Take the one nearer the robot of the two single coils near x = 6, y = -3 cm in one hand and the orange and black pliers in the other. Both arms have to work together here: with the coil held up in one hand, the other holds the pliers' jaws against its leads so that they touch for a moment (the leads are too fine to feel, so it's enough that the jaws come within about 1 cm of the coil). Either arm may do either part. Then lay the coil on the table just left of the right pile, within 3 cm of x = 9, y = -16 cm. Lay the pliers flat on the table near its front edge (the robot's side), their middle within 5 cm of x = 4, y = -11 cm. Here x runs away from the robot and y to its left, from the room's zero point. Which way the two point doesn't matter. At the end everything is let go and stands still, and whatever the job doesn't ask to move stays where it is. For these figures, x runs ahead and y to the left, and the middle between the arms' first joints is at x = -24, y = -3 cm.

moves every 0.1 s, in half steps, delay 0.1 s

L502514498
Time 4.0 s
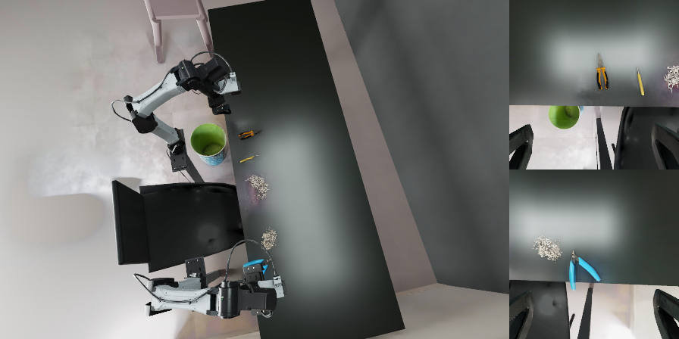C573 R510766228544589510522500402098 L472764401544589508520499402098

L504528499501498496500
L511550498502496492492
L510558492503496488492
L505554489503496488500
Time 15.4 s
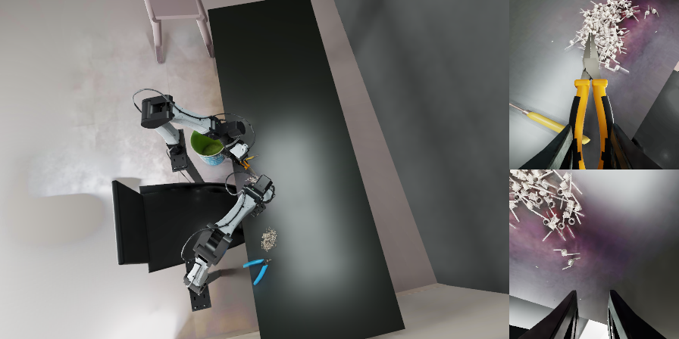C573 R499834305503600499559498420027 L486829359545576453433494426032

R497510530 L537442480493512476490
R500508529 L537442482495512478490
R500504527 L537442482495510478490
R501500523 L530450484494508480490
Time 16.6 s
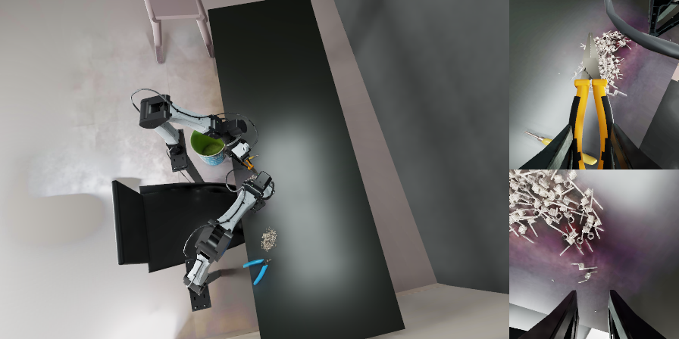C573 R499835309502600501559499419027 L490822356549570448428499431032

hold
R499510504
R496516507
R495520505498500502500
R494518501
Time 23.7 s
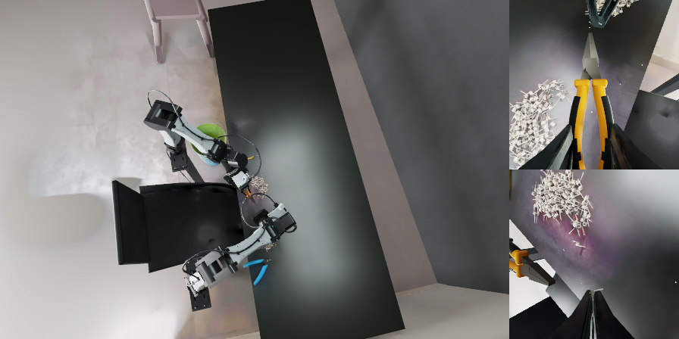C573 R506827297478582554558555440004 L490823324541570442420498440032

R508462508512500492497 L517494498
R507472506507500495497 L513494497
R505486505 L508498500
R505496503
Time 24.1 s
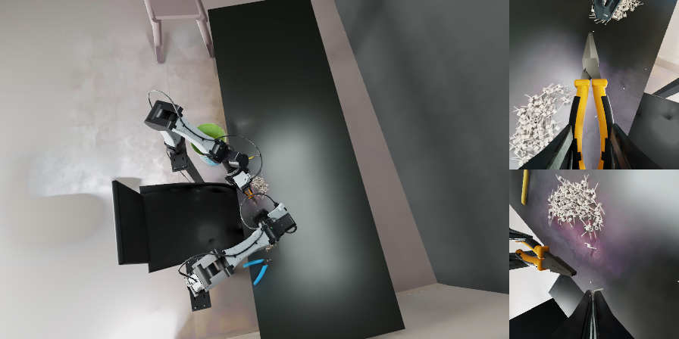C573 R506822298479579557559557443004 L492822323543570443421499439032

R505496503
R505498503
R505498503
R506498501
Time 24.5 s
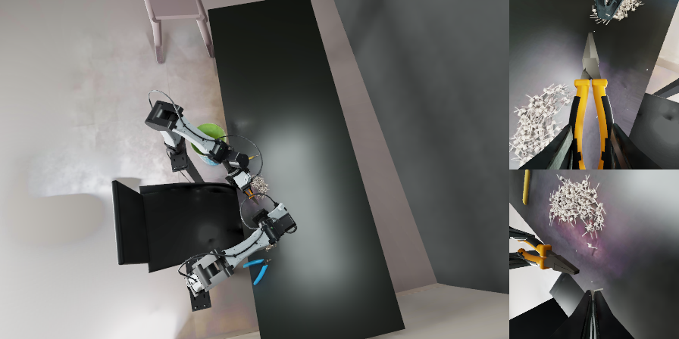C573 R506822298480579558559557443004 L492822323543570443421499439032

hold
hold
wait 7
L504496493
L509494488
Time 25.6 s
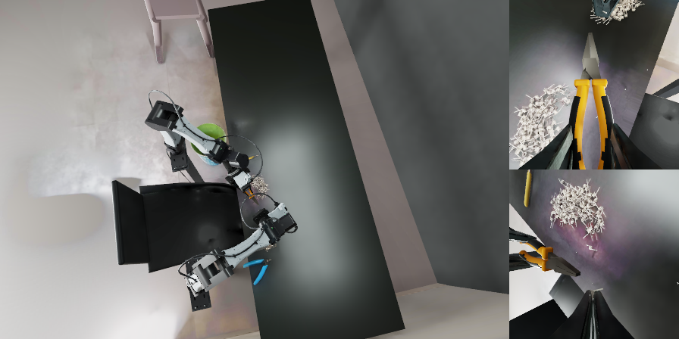C573 R506821298480579558560557443004 L492822323543570443421499439032

L510494484
L503500488
L501502488
L503502488
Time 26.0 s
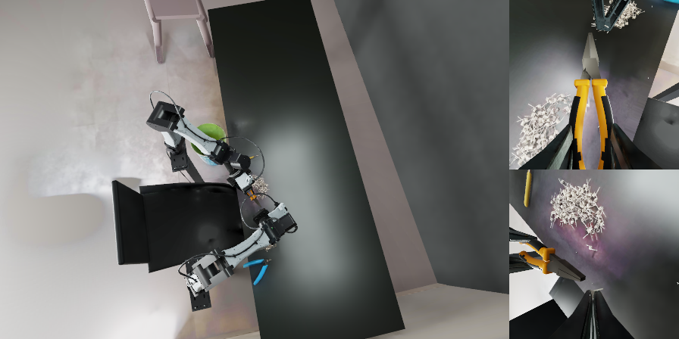C573 R506821298480579558560557443004 L494821321544569443420500439032

L505498485
L505498487
L500502492
L495506497
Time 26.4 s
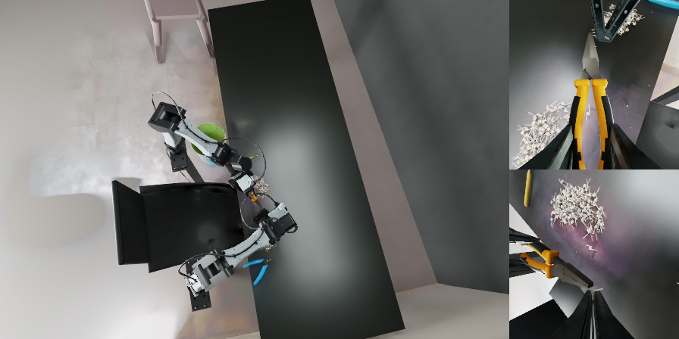C573 R506821298480579558560557443004 L496820319544569442420500439032

L492506498
L492506498
L492506498
L494504499
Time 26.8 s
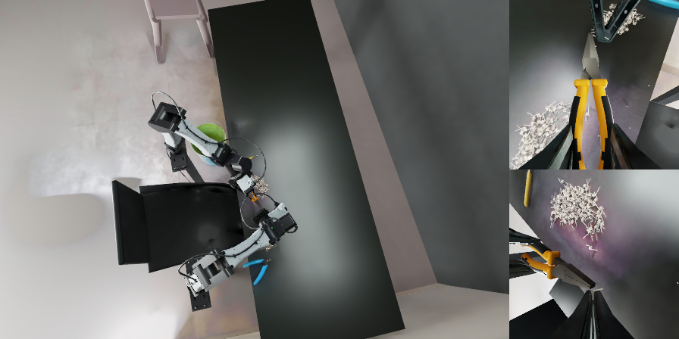C573 R506821298480579558560557443004 L496820319544569443421500439032

L496504499
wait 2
L484502515
L471500528
R503508497495502497497 L458500542
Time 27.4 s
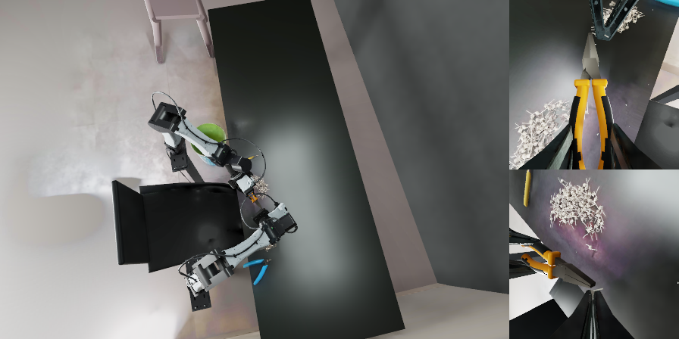C573 R506821298480579558559557443004 L495821319543570443421500439032

R504514491489502493497 L447500552
R508526483476506487497 L464496541
R510538476467508482497 L476496525
R511546470460510479497 L483500513
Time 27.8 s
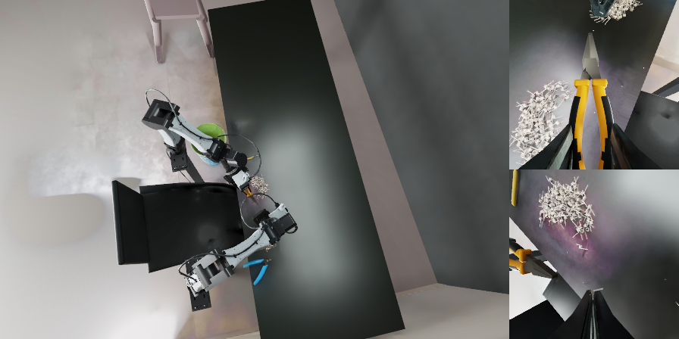C573 R509824296486585551561548437004 L490820324543570444421499439032

R505552468455510480497 L483502513
R502556464453512479497 L485502513
R501560459453512481497 L485502513
R496550464464510488497 L490500510
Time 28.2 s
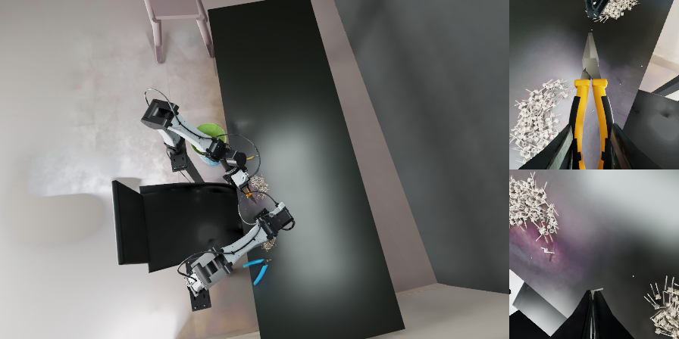C573 R512829292498594534563527428003 L489821325543570443421499439032

R495548466467510491497 L494500507
R494546470469508491497
R492546474471508491497
R486538479477506495497
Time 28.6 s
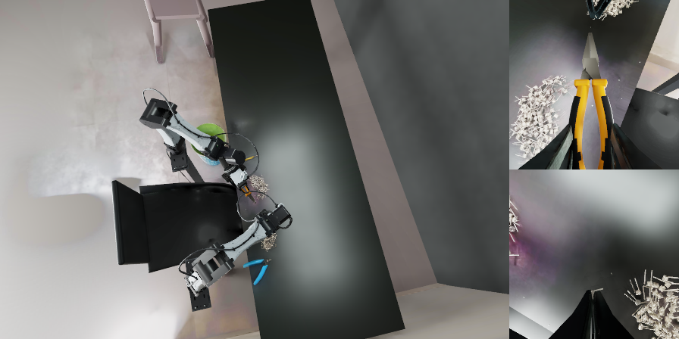C573 R513833289504597523562516423003 L488821326543570443420499440032

R485534482482504498497
R483532486487502501497
R482534488489502504497
R480534489489502504497
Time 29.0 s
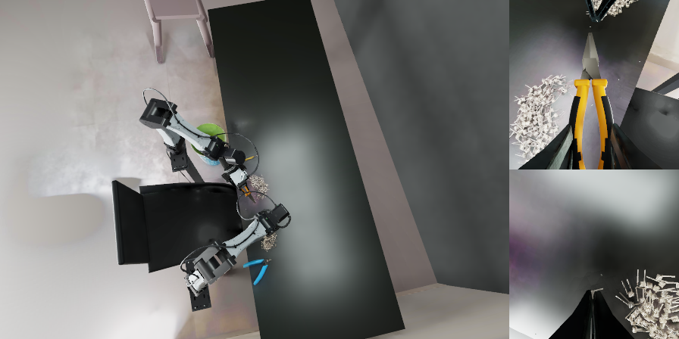C573 R513836287506599516561509422003 L488821326543570443420499440032

R480534489489502504497
R479530491491502504497
R481524494493500503497
R481520494
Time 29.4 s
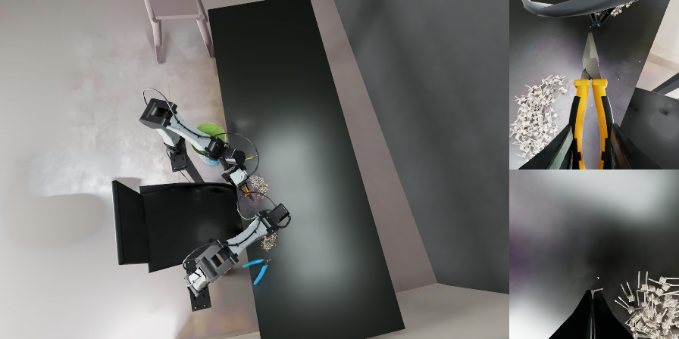C573 R513839287504599513561508421003 L488821326543570443420499440032

R481518494
R481518494493500503497
R481516494493500503497
R481516494
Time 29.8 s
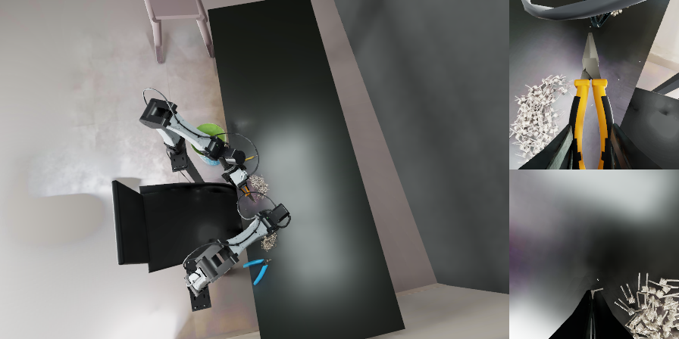C573 R513839287505599513561507421003 L488821326543570443420499440032

R483514494
R491508496
R496502499
R498502500
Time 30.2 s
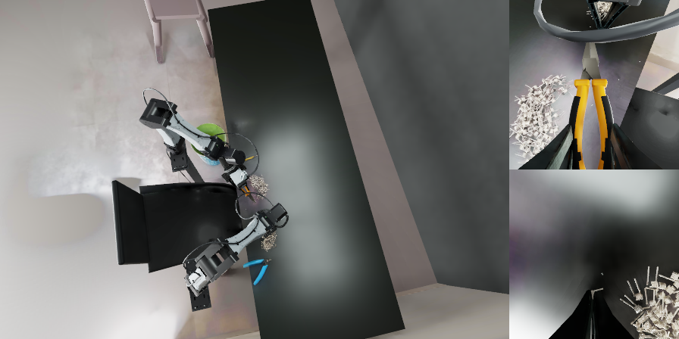C573 R511841286504599511561506421003 L488821326543570443420499440032

hold
hold
hold
R500500500502500500519
R500500500502500500519
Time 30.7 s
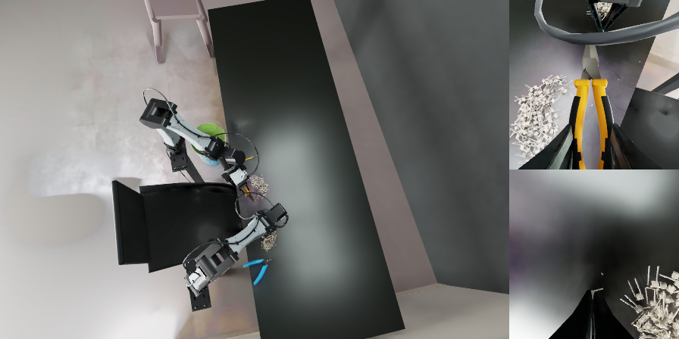C573 R511841286504599511561506421006 L488821326543570443420499440032

R500500498500500500513
R501502494
R501502494
R502502492
R503490495500502498500
R503480495
R507456495504502493500
R511430496507502489500
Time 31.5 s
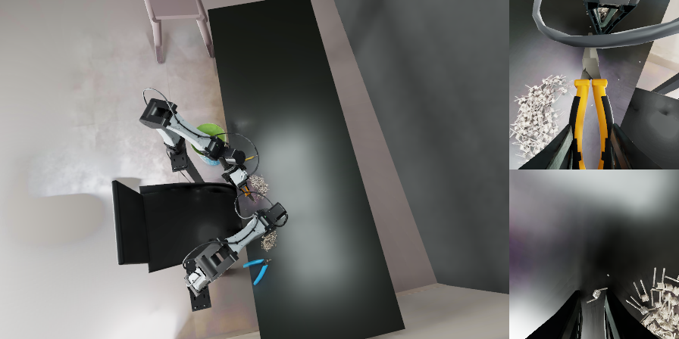C573 R510841287504599511561507421021 L488821326543570443420499440032

R515410479509502486500
R517402461512504484500
R518420457509504486500
R513436441505502489500 L502502492502504500490
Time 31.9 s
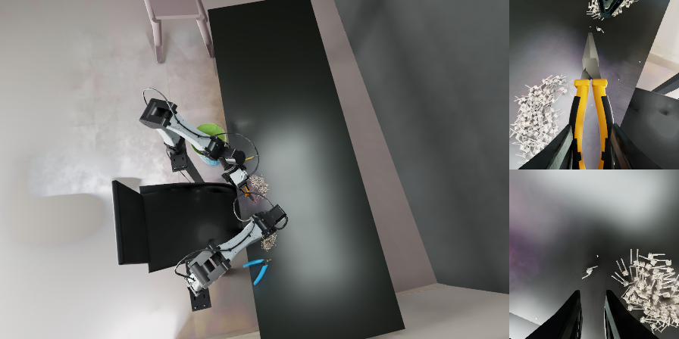C573 R511831283509599514559506420021 L488821326543570443420499440032

R507446432502500490500 L505506487
R508442420502500490500 L506508481502508500490
R509448441502500490500 L508508481502506500490
R509448443503498488500 L514516464503512503490
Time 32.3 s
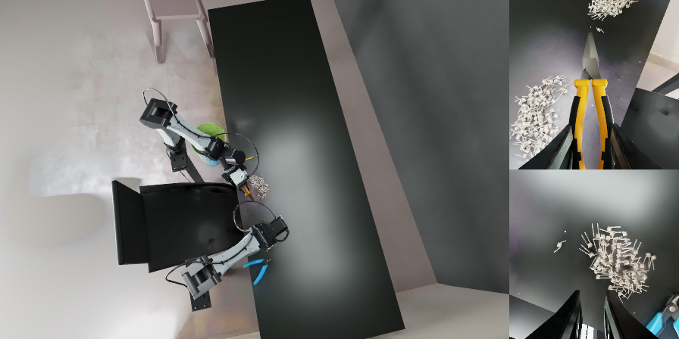C573 R512824271512598514556504417021 L488821326542570443420499440032

R504450435502498490500 L520520447503518503490
R505442421502500490500 L525522434504524501490
R507448442502498490500 L520512445502520498490
R504450444502496490500 L520512437502522498490
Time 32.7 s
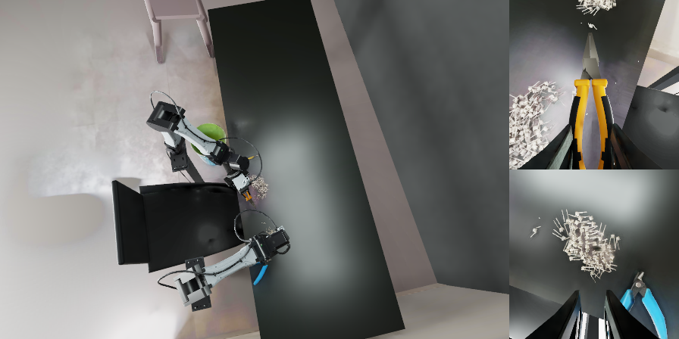C573 R513818261516598513554503416021 L490826320536573442416498446032

R502452437502496490500 L525516426502526498490
R502446427502498490500 L527524418504528499490
R502454447502496490500 L516522436502524500490
R502462464504494491500 L511524443504522501490
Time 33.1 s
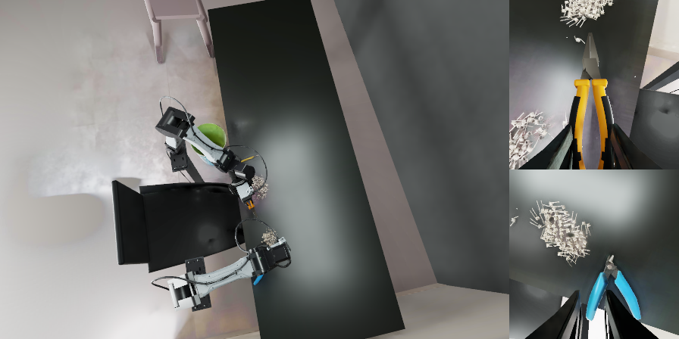C573 R514814251518598512552501414021 L494828312532573440412500453032

R500468471504494493500 L512526447503520503490
R498468473504496493500 L512528445503518503490
R499468479504496493500 L509528451502516502490
R498472489505496495500 L505526460502514502490
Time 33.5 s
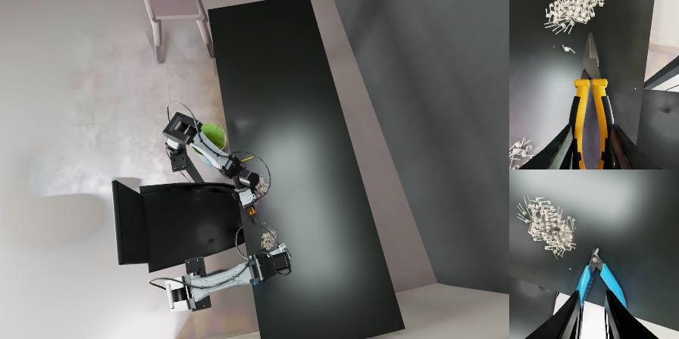C573 R514812246520597511552499414021 L496832307527575439409500459032

R497476495505496495500 L503526468502512502490
R500476500505496495500 L502524472500510502490
R500476500505496495500 L502522472500508502490
R500476500505496495500 L503522470500508502490
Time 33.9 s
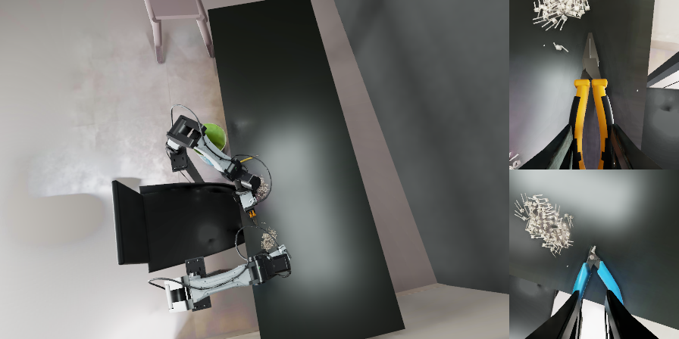C573 R514811245520598511552499415021 L496835305525576440408500462032

R500476500505496495500 L503522470500508502490
R503478503506498493500 L505518470500508502490
R505482505505498495500 L504512474500508502490
R505488505 L504508474498508500490
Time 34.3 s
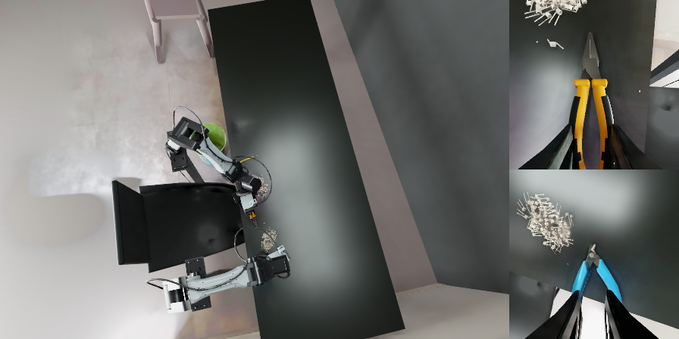C573 R513810244521597512553499415021 L496838304524576440407499462032

R505492503 L501506476498508500490
R506494501 L501508478500506502490
R504496501 L501508478500506502490
L500506484
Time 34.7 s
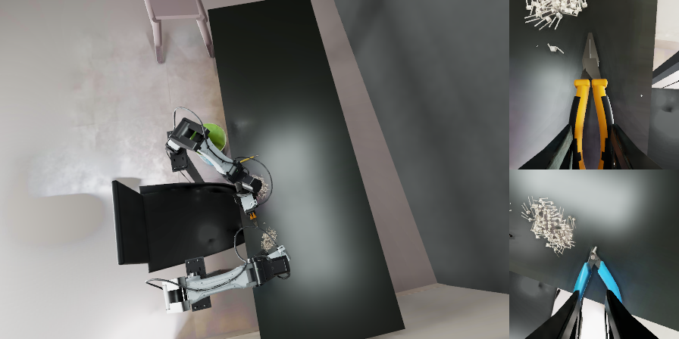C573 R514809245522597513553500415021 L497838302523576439407499464032

L498504491
L499504496
L498504498
hold
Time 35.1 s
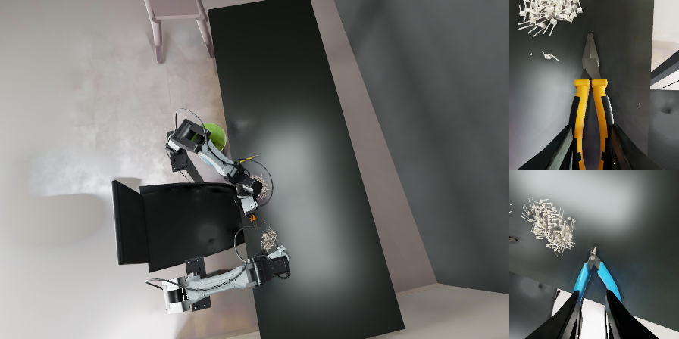C573 R514808245522597513553500415021 L497838301522576439406499465032

L498504502
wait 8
L498502502500500500523
L498502502500500500523
L498502502500500500519
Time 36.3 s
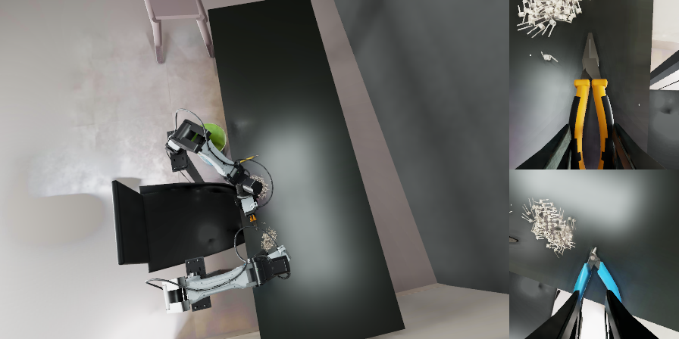C573 R514808245522597513553500415021 L497838301522576438406499465053

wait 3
L500490502
L500478502498500498500
L502450500495500493500
L504420501494500488500
L499390512496500491500
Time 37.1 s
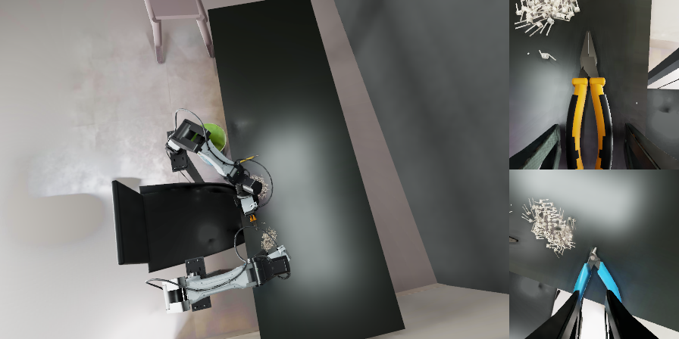C573 R514808245522597513553500415021 L496837301521576439406498465053

L500368520497500493500
L508374520495500493500
L517386516494500490500
L519422515494498490500
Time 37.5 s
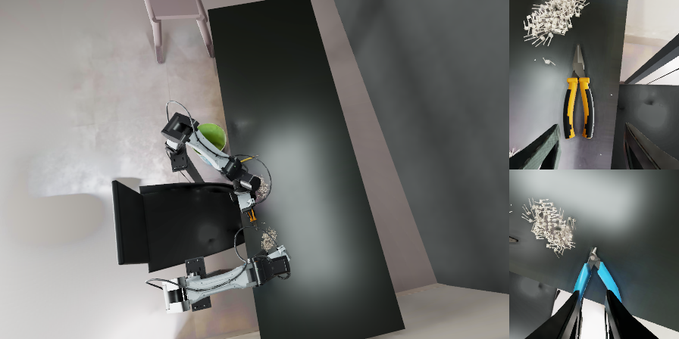C573 R514808245522597513553500415021 L492824304517578440406495467053

L521446509494498488500
L517458506494498490500
L517458506496498491500
L517458506496498491500
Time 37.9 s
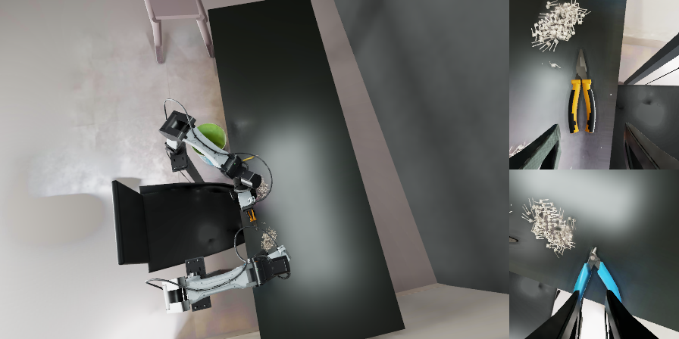C573 R514808245522597513553500415021 L492821304517578440406495467053

L519458506494498488500
L515464505494498490500
L510476502497498493500
L506488499
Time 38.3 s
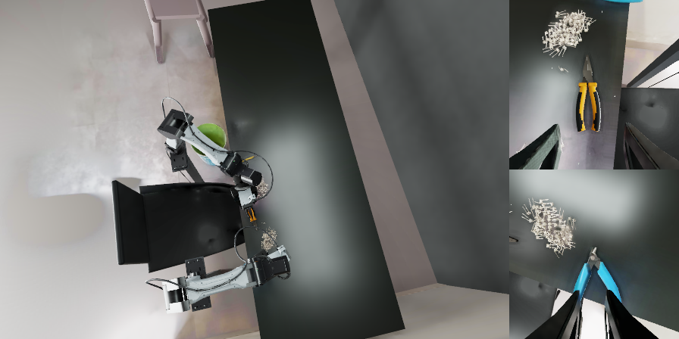C573 R514808245522597513553500415021 L494816305521576439406498466053

hold
hold
hold
hold
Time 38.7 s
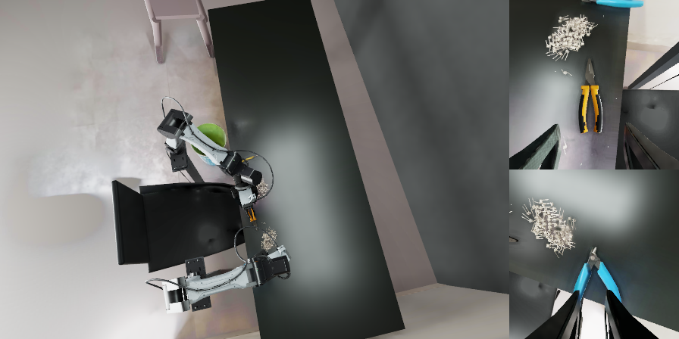C573 R514808245522597513553500415021 L495816305521576438406499466053

hold
hold
hold
hold
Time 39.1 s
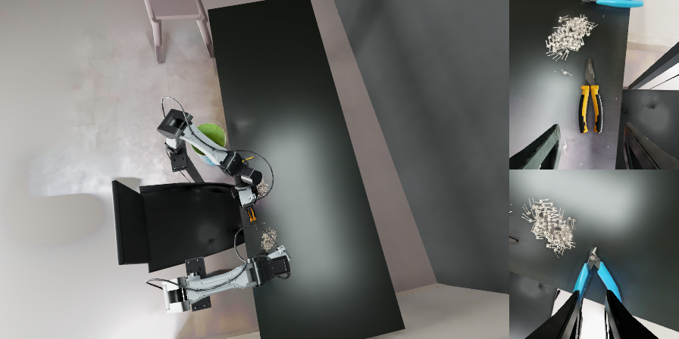C573 R514808245522597513553500415021 L495816305521576438406499466053

hold
hold
hold
hold
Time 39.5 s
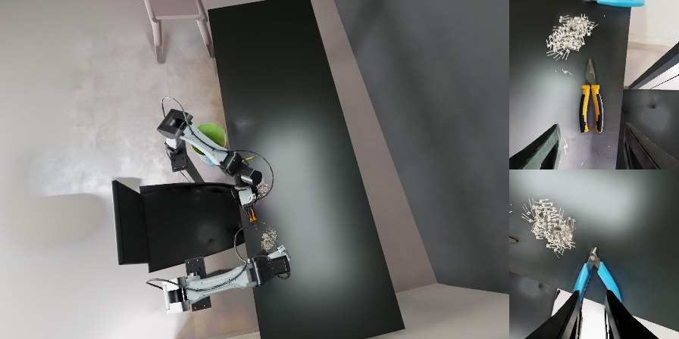C573 R514808245522597513553500415021 L495816305521576439406499466053

hold
hold
hold
hold
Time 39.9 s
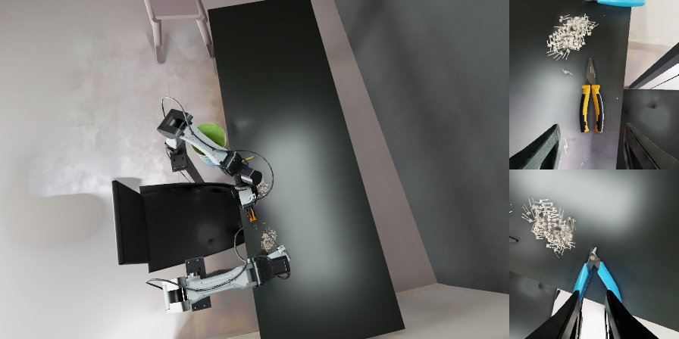C573 R514808245522597513553500415021 L495816305521576439406499466053

done
